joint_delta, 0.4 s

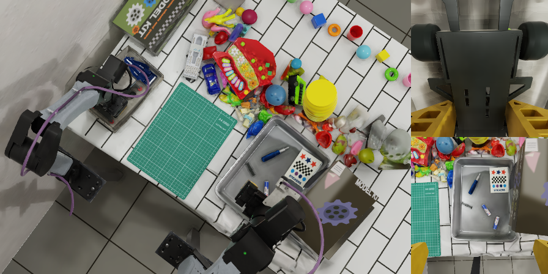R joints -12 77 99 -83 -7 -10, 278 -268 318, 47 2 -88, 1 -100 -1, 93. L joints 7 93 48 -44 0 10, 248 258 21, 1 0 -100, -5 -100 0, 40. Camera 213 -105 1422, 8 5 -100, 60 -80 1

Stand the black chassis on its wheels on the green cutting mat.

L501487509478500501460
